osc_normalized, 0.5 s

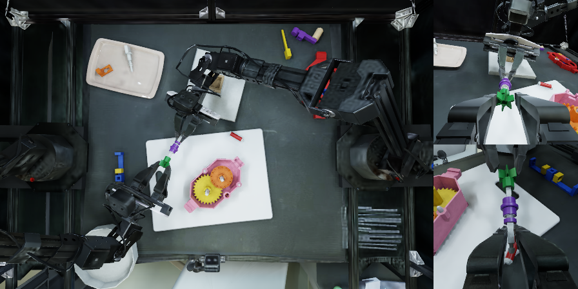R 53 87 68, -84 43 -33, 47 88 -4, 7. L -27 130 99, 85 -43 -30, -37 -90 23, 23. Camera 15 -8 701, 3 -1 -100, 0 -100 1

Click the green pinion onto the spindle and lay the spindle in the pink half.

[-0.005, -0.004, 0.002, 0.000, 0.000, 0.000, 1.00, 0.077, -0.043, -0.035, -0.041, 0.004, -0.065, 1.00]
